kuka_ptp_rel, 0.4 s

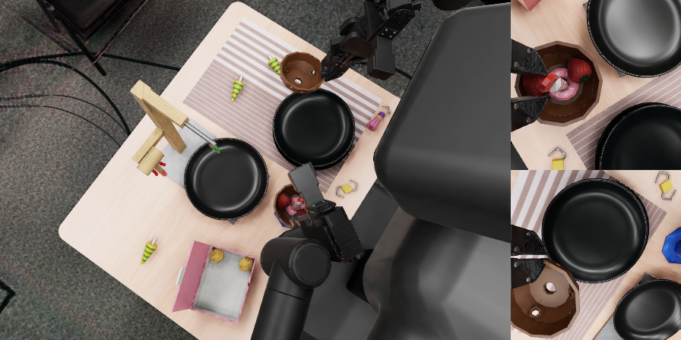R joints 37 -67 3 -115 32 -9 39, 266 -280 162, 21 36 -91, 82 44 36, 5. L joints -7 34 -72 -119 81 44 74, 124 14 108, 22 -12 -97, -49 -87 -1, 27. Camera 162 154 1058, 12 -17 -98, -83 -56 0

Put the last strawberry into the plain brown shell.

R: GRIP(0.0)
L: PTP_REL {A1 0.05, A2 -0.12, A3 -0.13, A4 0.11, A5 0.01, A6 -0.09, A7 0.17}
L: GRIP(18.8)
